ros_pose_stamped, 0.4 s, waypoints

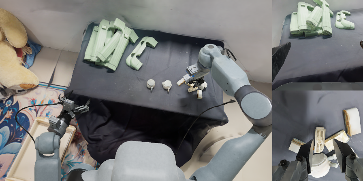R 574 -256 74, 1 1 -100, 85 52 1, 33. L 421 328 161, 94 -26 -24, -27 -96 -1, 101. Camera -5 26 1168, 42 3 -91, 10 -100 2
right_pose: {position: {x: 0.5742, y: -0.2564, z: 0.0743}, orientation: {x: 0.490, y: 0.872, z: 0.008, w: 0.001}}
right_gripper: {position: 0.0326}
left_pose: {position: {x: 0.4212, y: 0.3284, z: 0.1613}, orientation: {x: 0.779, y: -0.112, z: 0.612, w: 0.081}}
left_gripper: {position: 0.1014}

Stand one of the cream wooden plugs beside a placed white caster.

right_pose: {position: {x: 0.5731, y: -0.2654, z: 0.0733}, orientation: {x: 0.501, y: 0.865, z: 0.008, w: 0.002}}
right_gripper: {position: 0.0322}
